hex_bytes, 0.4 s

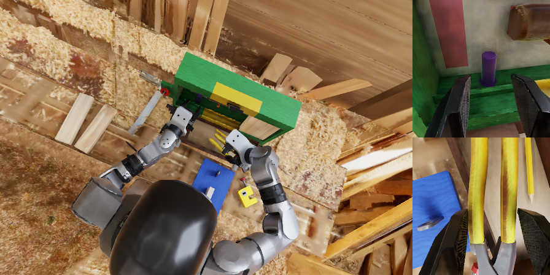R 212 775 139, -31 92 25, 67 3 74, 42. L 85 754 292, 51 17 84, 85 0 -52, 35. Camera 857, 16 96 23, 99 -16 0

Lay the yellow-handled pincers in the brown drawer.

9328128C789F8136A7FFF800800800800800800953
